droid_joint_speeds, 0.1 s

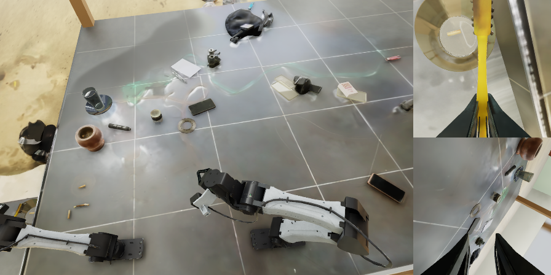R joints 65 62 46 -22 22 -95, 199 -39 303, 65 50 -57, 20 62 76, 30. L joints 82 148 135 -86 13 95, 102 756 127, 20 -20 -96, -23 -96 15, 10. Camera -121 -50 1047, 54 -2 -84, -7 -100 -2

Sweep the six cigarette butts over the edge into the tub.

[0.00, 0.00, 0.00, 0.00, 0.00, 0.00, 0.69, -0.14, -1.19, -1.85, 0.71, -0.17, -0.72, 1.00]
